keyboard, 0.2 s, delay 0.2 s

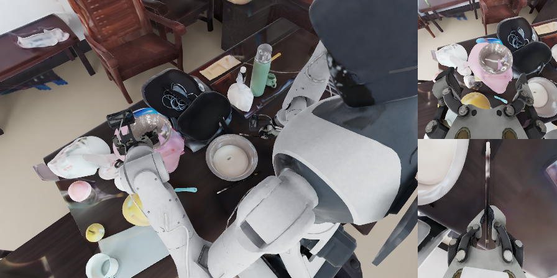R 264 927 549, -33 94 5, 15 0 99, 6. L -238 633 380, -36 54 76, 91 1 42, 121. Camera 982, 0 87 50, 100 0 0

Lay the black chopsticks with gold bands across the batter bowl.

R> a11 r24 s5 q2 x6
